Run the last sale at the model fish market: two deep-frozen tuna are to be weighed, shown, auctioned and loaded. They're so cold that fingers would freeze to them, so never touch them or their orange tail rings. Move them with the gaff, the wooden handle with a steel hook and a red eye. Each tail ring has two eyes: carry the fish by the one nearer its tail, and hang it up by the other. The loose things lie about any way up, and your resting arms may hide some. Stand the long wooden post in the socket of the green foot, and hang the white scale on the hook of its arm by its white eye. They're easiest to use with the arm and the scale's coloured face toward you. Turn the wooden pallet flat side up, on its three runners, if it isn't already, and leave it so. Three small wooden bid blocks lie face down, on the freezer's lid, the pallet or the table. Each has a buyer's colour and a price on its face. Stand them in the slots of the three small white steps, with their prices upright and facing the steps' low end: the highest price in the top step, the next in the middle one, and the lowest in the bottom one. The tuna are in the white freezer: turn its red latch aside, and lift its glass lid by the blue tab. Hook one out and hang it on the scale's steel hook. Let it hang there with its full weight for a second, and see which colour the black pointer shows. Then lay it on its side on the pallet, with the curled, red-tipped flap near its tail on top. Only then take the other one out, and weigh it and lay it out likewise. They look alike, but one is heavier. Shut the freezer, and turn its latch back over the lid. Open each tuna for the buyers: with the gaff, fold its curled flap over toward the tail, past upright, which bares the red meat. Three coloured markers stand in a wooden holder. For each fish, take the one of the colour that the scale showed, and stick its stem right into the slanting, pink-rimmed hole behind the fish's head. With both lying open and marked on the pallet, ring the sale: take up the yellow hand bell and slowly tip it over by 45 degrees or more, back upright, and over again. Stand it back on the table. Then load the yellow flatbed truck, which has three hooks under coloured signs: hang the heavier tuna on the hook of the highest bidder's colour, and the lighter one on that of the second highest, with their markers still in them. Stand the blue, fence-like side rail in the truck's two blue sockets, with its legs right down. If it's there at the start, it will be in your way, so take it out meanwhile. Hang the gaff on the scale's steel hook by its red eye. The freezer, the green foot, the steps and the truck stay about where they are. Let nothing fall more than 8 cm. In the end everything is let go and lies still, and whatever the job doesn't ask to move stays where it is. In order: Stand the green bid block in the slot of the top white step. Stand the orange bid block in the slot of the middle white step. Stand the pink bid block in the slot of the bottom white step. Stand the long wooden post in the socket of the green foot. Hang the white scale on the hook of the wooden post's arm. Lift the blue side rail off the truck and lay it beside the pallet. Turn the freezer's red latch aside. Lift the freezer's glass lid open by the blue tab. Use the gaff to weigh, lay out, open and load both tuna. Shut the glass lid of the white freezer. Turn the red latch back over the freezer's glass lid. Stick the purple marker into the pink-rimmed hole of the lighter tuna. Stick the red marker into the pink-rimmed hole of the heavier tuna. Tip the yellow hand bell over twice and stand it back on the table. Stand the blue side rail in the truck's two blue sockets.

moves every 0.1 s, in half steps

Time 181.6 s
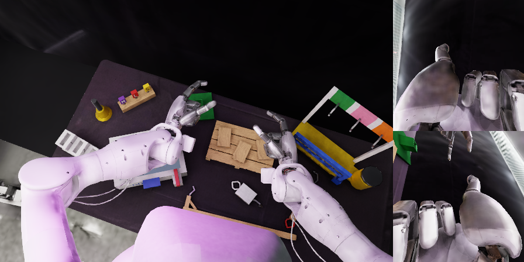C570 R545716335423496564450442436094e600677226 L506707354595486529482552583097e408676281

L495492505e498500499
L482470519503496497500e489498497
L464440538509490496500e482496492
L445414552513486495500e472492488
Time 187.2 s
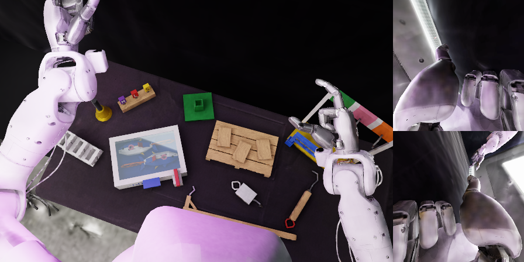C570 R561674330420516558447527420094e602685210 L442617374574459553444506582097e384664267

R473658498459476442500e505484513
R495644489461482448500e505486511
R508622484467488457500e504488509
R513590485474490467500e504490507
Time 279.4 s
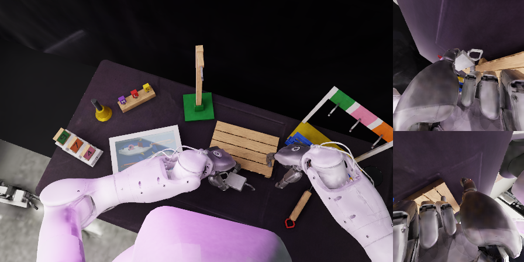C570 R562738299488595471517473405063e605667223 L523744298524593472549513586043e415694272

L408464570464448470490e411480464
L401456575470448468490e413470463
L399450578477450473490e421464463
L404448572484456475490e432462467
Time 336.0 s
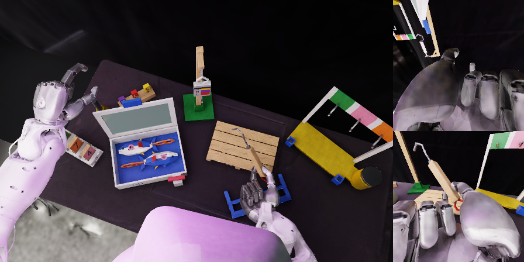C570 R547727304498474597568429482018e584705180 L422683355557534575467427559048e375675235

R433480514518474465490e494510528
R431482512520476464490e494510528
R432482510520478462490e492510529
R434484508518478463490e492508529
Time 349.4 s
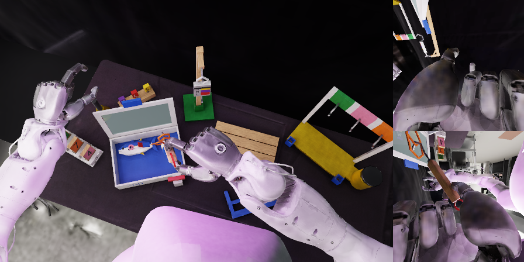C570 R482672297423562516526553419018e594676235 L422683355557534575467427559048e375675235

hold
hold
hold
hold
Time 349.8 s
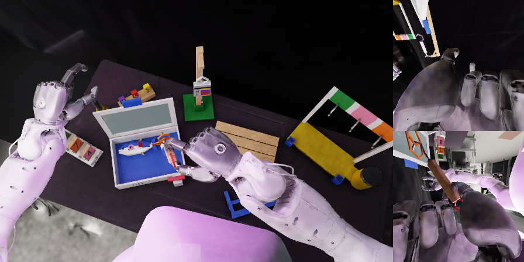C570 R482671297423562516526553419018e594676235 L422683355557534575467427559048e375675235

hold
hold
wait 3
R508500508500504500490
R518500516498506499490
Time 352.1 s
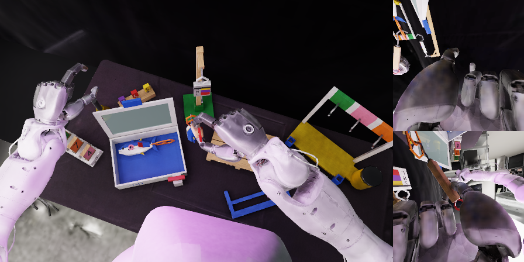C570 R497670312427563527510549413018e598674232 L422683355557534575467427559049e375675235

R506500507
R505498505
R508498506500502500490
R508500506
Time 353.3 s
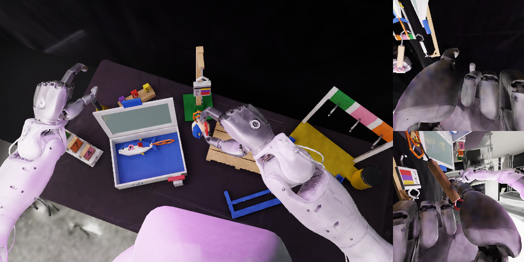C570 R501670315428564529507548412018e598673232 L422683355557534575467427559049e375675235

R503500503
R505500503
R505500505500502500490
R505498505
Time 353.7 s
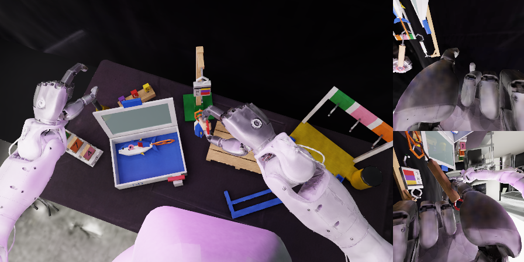C570 R502670316429564530506548412018e598673232 L422683355557534575467427559049e375675235

R503498503
hold
hold
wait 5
R502500508
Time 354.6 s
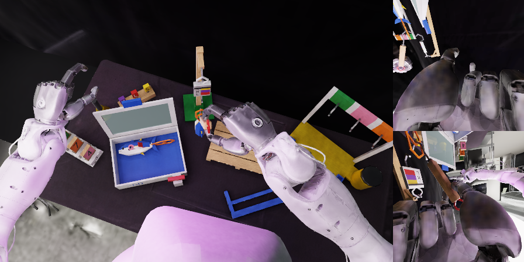C570 R502670316429564530506548412018e598673232 L422683355557534575467427559049e375675235

R504498518498502499490
R503496520
R500498518
R497498515
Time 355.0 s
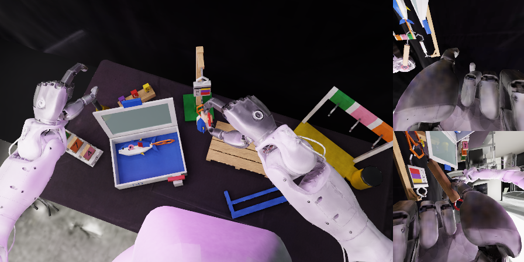C570 R503669321429564530505547412018e597672234 L422683355557534575467427559049e375675235

R497500513
R498500517
R499500521
R498500517
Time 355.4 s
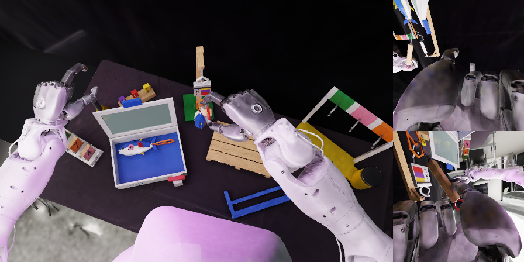C570 R502669324429564530505547412018e595672237 L422683355557534575467427559049e375675235

R497500515
R497502515
R498504511
R499510506
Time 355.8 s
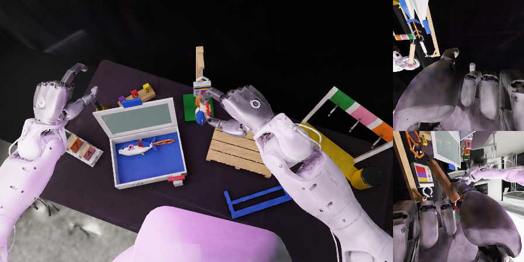C570 R502670327430564530505547412018e594672238 L422683355557534575467427559049e375675235

R499514502
R498514500
R500512500
R500512500
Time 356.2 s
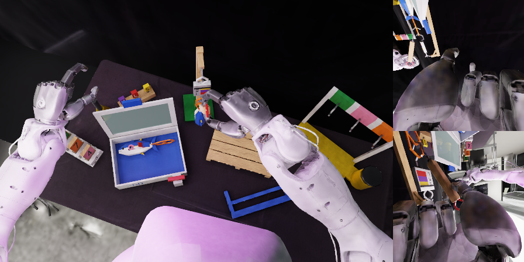C570 R502672327430564530505547412018e593673238 L422683355557534575467427559049e375675235

R502512500
R501512498
R500512500
R500510500
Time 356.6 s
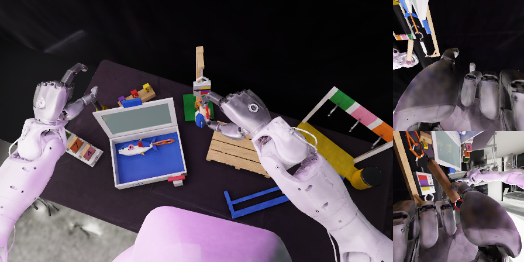C570 R502675327430564530505547412018e593674238 L422683355557534575467427559049e375675235

R500508498
R500508500
R500508500
R500508500
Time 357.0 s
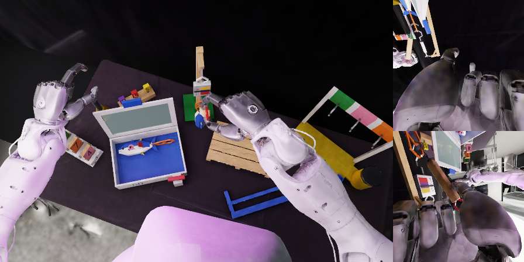C570 R502677327430564530505547412017e593675237 L422683355557534575467427559049e375675235

R500506500
R502506500
R502506500
R500508500
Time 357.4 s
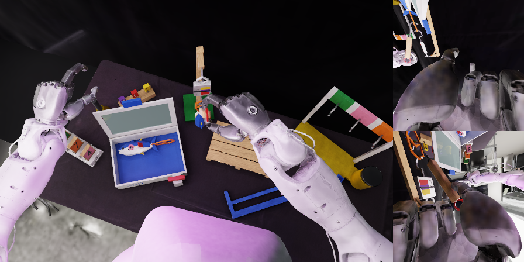C570 R502678327429564530505547412017e593675237 L422683355557534575467427559049e375675235

R500508498
R500506498
R500504500
R500506500
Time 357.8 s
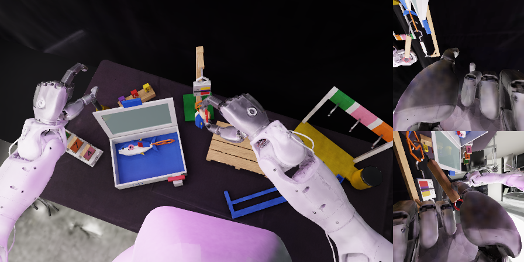C570 R502679326430564530505547412017e593675237 L422683355557534575467427559049e375675235

R500508500
R500506500
hold
hold
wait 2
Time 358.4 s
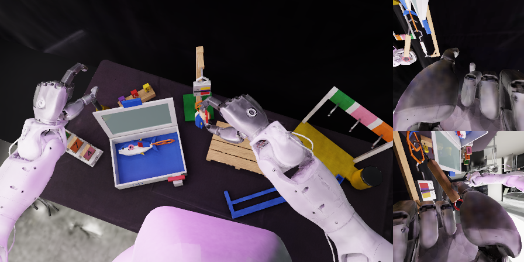C570 R502680326430564530505547412017e593676237 L422683355557534575467427559049e375675235

hold
hold
hold
hold
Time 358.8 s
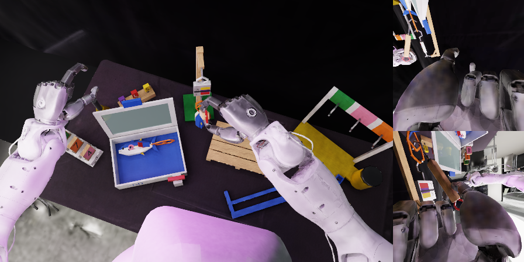C570 R502680326430564530505547412017e593676237 L422683355557534575467427559049e375675235

hold
hold
hold
hold
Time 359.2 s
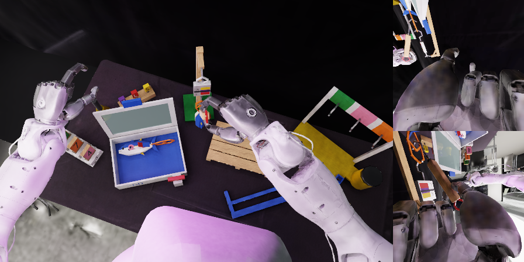C570 R502680326430564530505547412017e593676237 L422683355557534575467427559049e375675235

hold
hold
R500494500
R500486500
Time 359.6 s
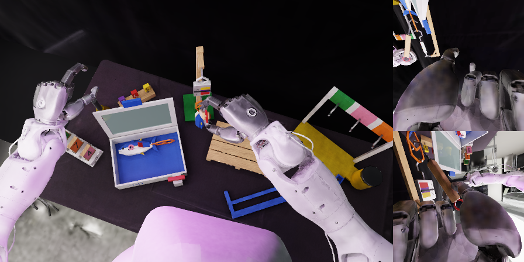C570 R502679326430564530505547412017e593676237 L422683355557534575467427559049e375675235

R500484500
R500484502
R499480502500502500490
R498478500
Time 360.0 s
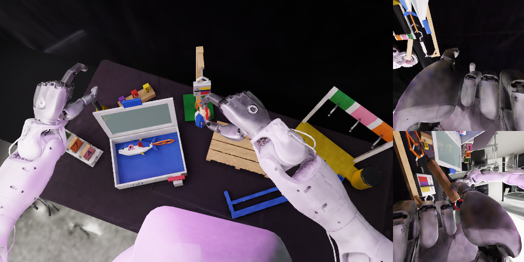C570 R502676327430564531505547412017e593674237 L422683355557534575467427559049e375675235

R498478499500502500490
R500478500
R500478500500502500490
R500480498
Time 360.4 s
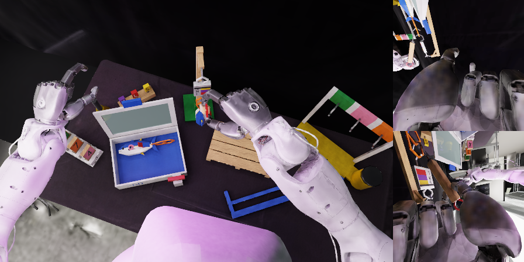C570 R502671327430564532503547412017e594673238 L422683355557534575467427559049e375675235

R499486494
R500492492
R501496487
R503498485
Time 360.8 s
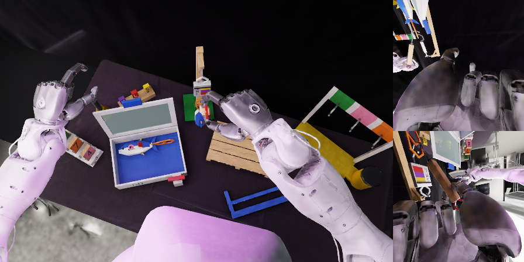C570 R502669324430564532503547412017e595672237 L422683355557534575467427559049e375675235

R503500487
R501500494
R501500494
R502498489
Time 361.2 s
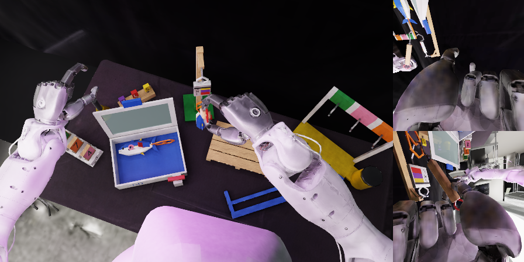C570 R502669322430564532503547412017e596673236 L422683355557534575467427559049e375675235

R501498494
R501500494
R500500492
R501500494
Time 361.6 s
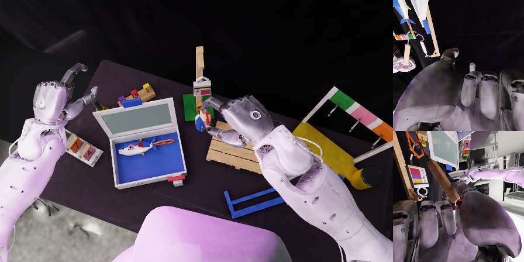C570 R502670321430564532503547412017e596673235 L422683355557534575467427559049e375675235

R501498494
R501498494
R501500494
R501500494
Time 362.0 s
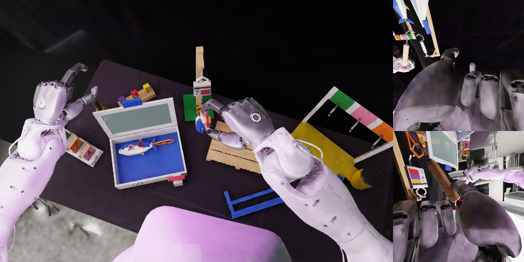C570 R502670320430564532503547412017e597673234 L422683355557534575467427559049e375675235

R501498494
R501498494
R501498494
R501498494
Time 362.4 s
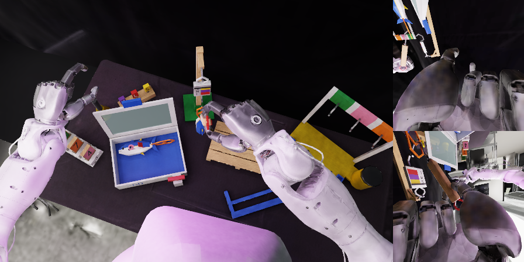C570 R502669318430564532503547412017e598673233 L422683355557534575467427559049e375675235

R501500496
R501500496
R501498494
R501498496
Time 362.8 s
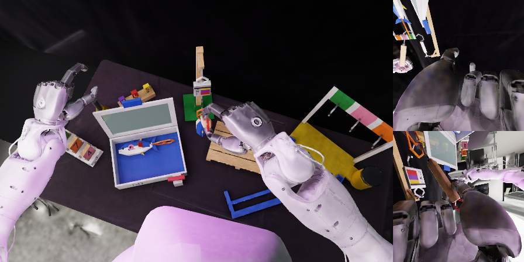C570 R502669317430564532503547412017e598673232 L422683355557534575467427559049e375675235

hold
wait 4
R512500497500502500490
R523502494502506500490
R525502494
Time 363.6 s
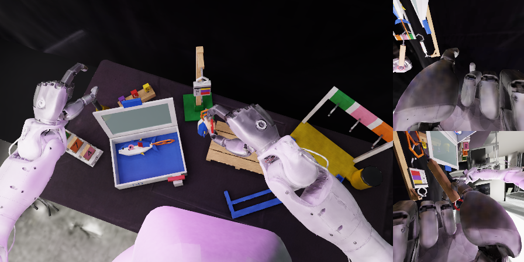C570 R505670316431564534501548412017e600673229 L422683355557534575467427559049e375675235

R526502496500504500490
R528502495500506500490
R525502494
R525502494502504500490
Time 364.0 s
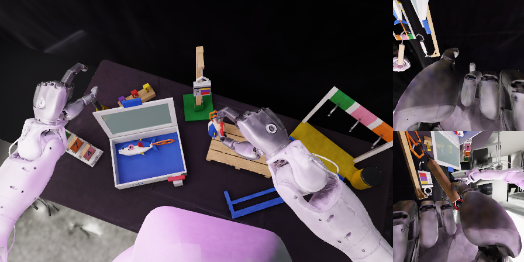C570 R510670315432564536499548412017e602672226 L422683355557534575467427559049e375675235

R527502493502506500490
R526502496
R526502496500504500490
R525502494502506500490
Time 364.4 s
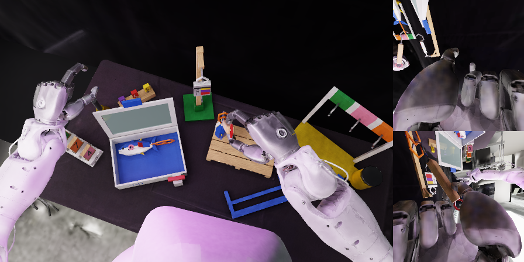C570 R516670314434564540495549413017e605671220 L422683355557534575467427559049e375675235

R526502496502506500490
R526502496500506500490
R527502493500504500490
R525502494502504500490
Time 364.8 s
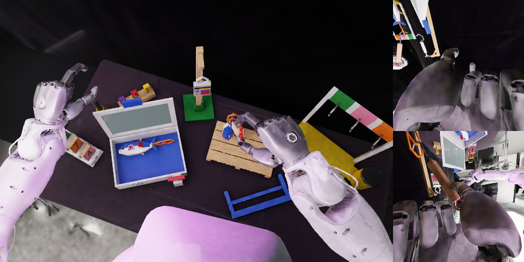C570 R521671313435564542492549413017e607670216 L422683355557534575467427559049e375675235

R525502494502506500490
R528502495
R526502496500504500490
R525502494502506500490
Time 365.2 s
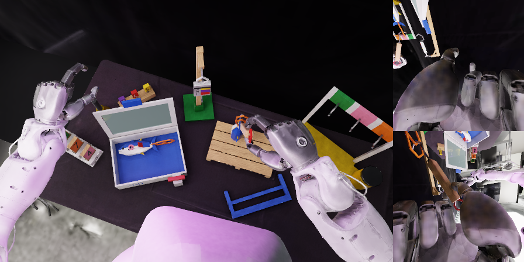C570 R527671312437563545489550414017e609669211 L422683355557534575467427559049e375675235

R525502494
R526502496500504500490
R526502496500506500490
R526502496502506500490
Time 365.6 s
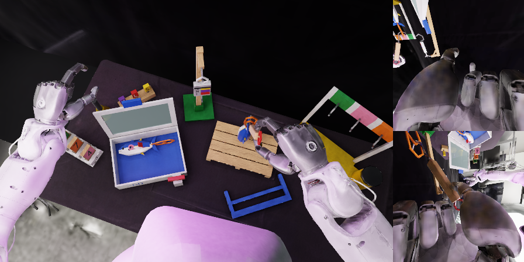C570 R533672310439563548485551415017e610667206 L422683355557534575467427559049e375675235

R523502494
R525502494500504500490
R527502493500506500490
R527502493502506500490
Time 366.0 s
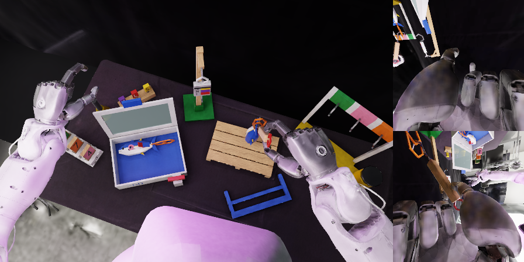C570 R539672309441563551482552416017e612665202 L422683355557534575467427559049e375675235

R518502498
R518502498500502500490
R523502494500504500490
R525502494502506500490
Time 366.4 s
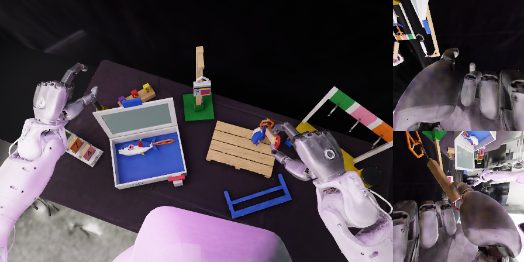C570 R543672308442562553480552417017e612664198 L422683355557534575467427559049e375675235

R525502494
R527502493500504500490
R522502497500506500490
R518502498
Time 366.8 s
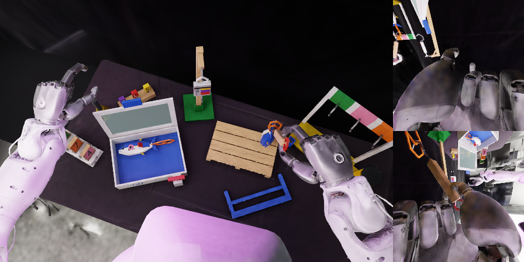C570 R548673307444562555477552418017e613662194 L422683355557534575467427559049e375675235

R519504495502504500490
R519504495
R518502496500502500490
R512502497
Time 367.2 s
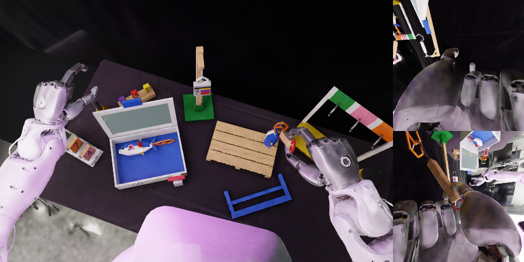C570 R552673306446562557475553419017e613660191 L422683355557534575467427559049e375675235

R512502497500502500490
R512502497502504500490
R512502497
R512504497
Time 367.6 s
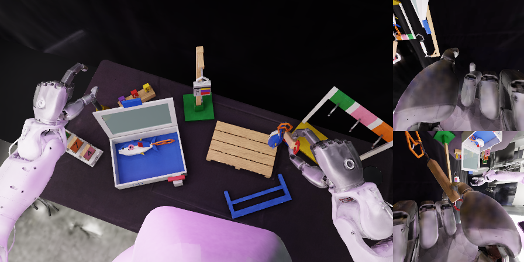C570 R554674306447561559474554420017e613659190 L422683355557534575467427559049e375675235

R510502500
R508502500500502500490
R508502498
R508502498
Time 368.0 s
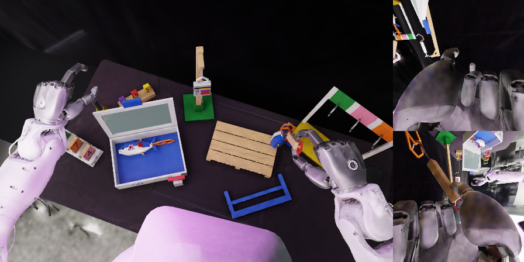C570 R556674306447561559473554420017e613659189 L422683355557534575467427559049e375675235

R506502499500502500490
R506502499
R506504499
R506504499
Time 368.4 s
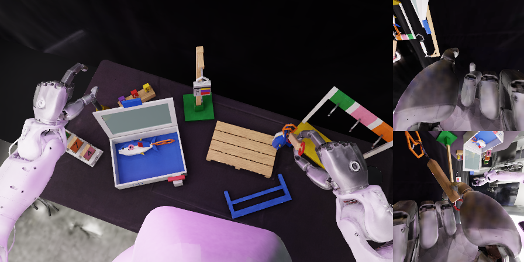C570 R557674305448561560472554420017e613658188 L422683355557534575467427559049e375675235

R506504499
R502504500
R500506500
R500508500
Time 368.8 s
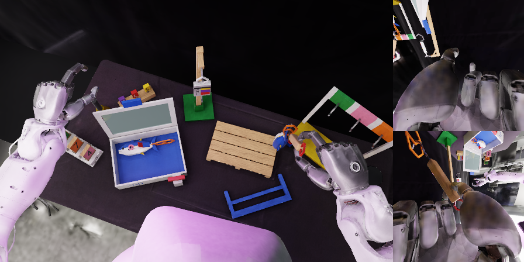C570 R558675305448561560472554420017e613658188 L422683355557534575467427559049e375675235

R500508500
R500506500
hold
hold
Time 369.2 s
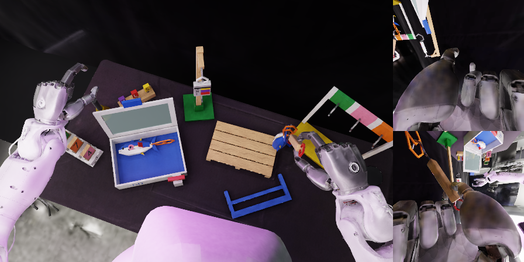C570 R558677305448561560472554420017e613658188 L422683355557534575467427559049e375675235

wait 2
R499512502
R499522502
R495516503
R491510506
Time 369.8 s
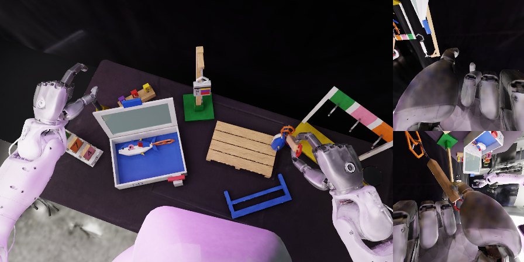C570 R557680306448561560473554420017e613660189 L422683355557534575467427559049e375675235

R485508508
R481506507498502500490
R479504507
R481502507
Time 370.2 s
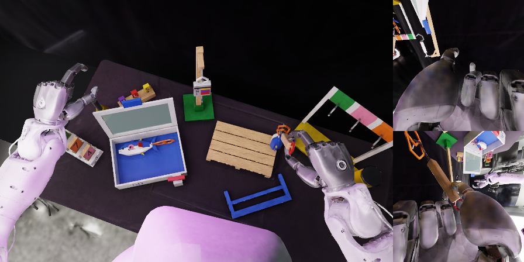C570 R553681308448561560472553420017e613662192 L422683355557534575467427559049e375675235

R483502506
R483502506
R481504507498500500490
R481504507
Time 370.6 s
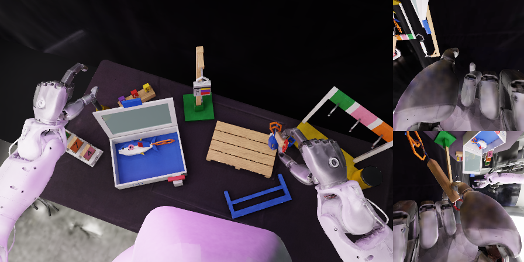C570 R550681309448561559471553420017e612664195 L422683355557534575467427559049e375675235

R483504506
R483506506498500499490
R483506506
R482504504
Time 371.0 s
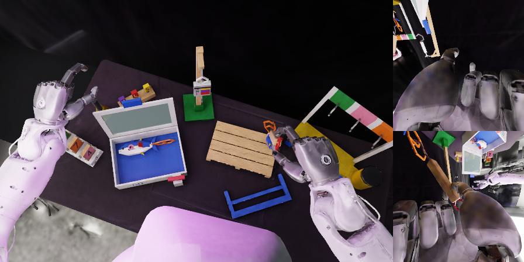C570 R546682310448562559472552420017e612666198 L422683355557534575467427559049e375675235

R482506504498500500490
R483508506
R485508506
R485506506498500500490
